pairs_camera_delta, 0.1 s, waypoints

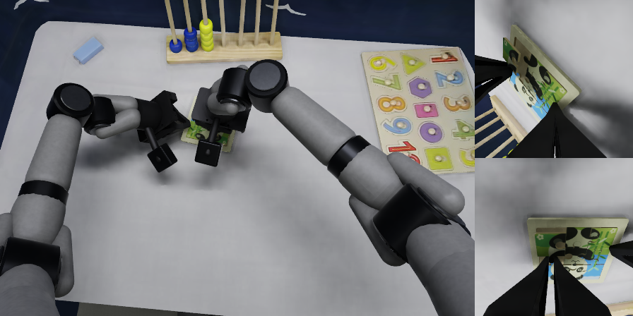R -29 -67 815, 0 26 96, -97 -25 7, 6. L -108 -74 833, 62 6 78, -73 40 55, 0. Camera 777, -1 -33 -94

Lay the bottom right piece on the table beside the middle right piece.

R: position x=+75 y=+16 z=-14 rotation rx=-0.2 ry=+1.0 rz=+0.1 grip=-5 | L: position x=-3 y=+14 z=+10 rotation rx=-1.9 ry=-0.5 rz=+0.6
